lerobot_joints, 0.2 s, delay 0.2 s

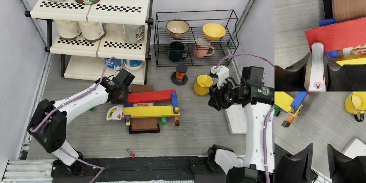R joints -15 56 65 -70 -30 -42, 211 -289 224, 54 39 -75, 58 -82 0, 28. L joints -41 91 66 -39 -16 -29, 287 98 107, 49 -7 -87, -13 -99 0, 22. Camera -193 21 953, 53 0 -85, -2 -100 -1
{"right_j1.pos": -15.3, "right_j2.pos": 56.4, "right_j3.pos": 65.4, "right_j4.pos": -69.9, "right_j5.pos": -30.3, "right_j6.pos": -41.7, "right_grip.pos": 27, "left_j1.pos": -41.0, "left_j2.pos": 90.9, "left_j3.pos": 66.5, "left_j4.pos": -39.1, "left_j5.pos": -16.1, "left_j6.pos": -29.2, "left_grip.pos": 21}

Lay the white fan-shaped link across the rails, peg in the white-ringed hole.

{"right_j1.pos": -15.3, "right_j2.pos": 56.4, "right_j3.pos": 65.4, "right_j4.pos": -69.9, "right_j5.pos": -30.3, "right_j6.pos": -41.7, "right_grip.pos": 28, "left_j1.pos": -40.2, "left_j2.pos": 95.0, "left_j3.pos": 71.0, "left_j4.pos": -41.5, "left_j5.pos": -18.9, "left_j6.pos": -34.7, "left_grip.pos": 0}
